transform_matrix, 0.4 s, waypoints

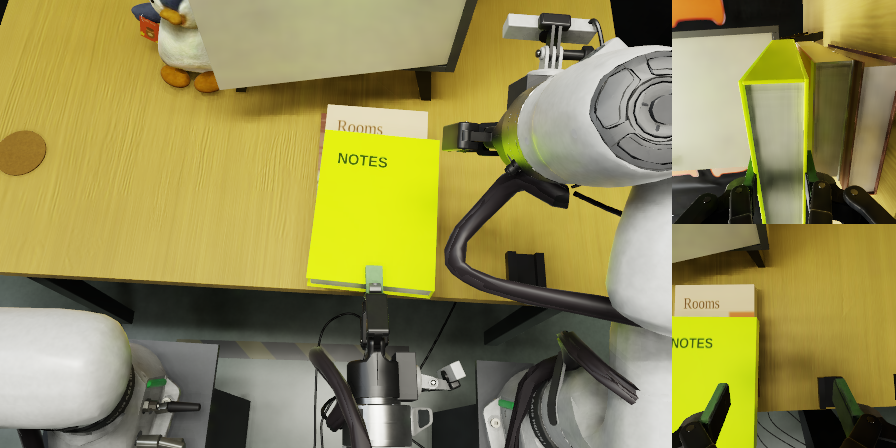R 291 -187 289, 44 -1 -90, 0 -100 1, 90. L 165 -50 119, 100 6 0, 0 1 -100, 41. Camera -38 -10 863, 35 2 -94, 6 -100 0
right matrix: 0.899 0.001 0.437 0.291 0.004 -1.000 -0.006 -0.187 0.437 0.007 -0.899 0.289; gripper: 0.090
left matrix: 0.058 0.001 0.998 0.165 -0.998 0.013 0.058 -0.050 -0.013 -1.000 0.002 0.119; gripper: 0.041

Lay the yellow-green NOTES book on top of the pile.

right matrix: 0.896 0.002 0.443 0.309 0.000 -1.000 0.005 -0.214 0.443 -0.004 -0.896 0.303; gripper: 0.091
left matrix: 0.058 0.000 0.998 0.208 -0.998 0.004 0.058 -0.051 -0.004 -1.000 0.001 0.108; gripper: 0.001
